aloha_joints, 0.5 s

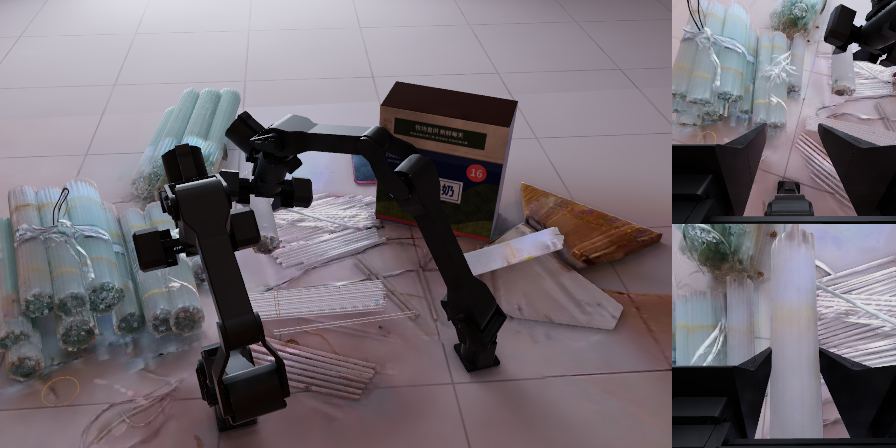R joints 40 122 107 -50 8 47, 407 93 113, 41 17 -90, -10 -97 -23, 42. L joints 6 40 62 -76 0 1, 161 235 230, 58 5 -81, 8 -100 0, 59. Camera -703 251 945, 75 -22 -62, -28 -96 0
[0.100, 0.693, 1.077, -1.331, 0.005, 0.015, 0.68, 0.702, 2.127, 1.871, -0.874, 0.139, 0.822, 0.49]

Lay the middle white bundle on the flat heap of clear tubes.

[0.076, 0.705, 1.078, -1.330, -0.009, -0.005, 0.70, 0.550, 1.680, 1.420, -0.971, 0.100, 0.936, 0.28]
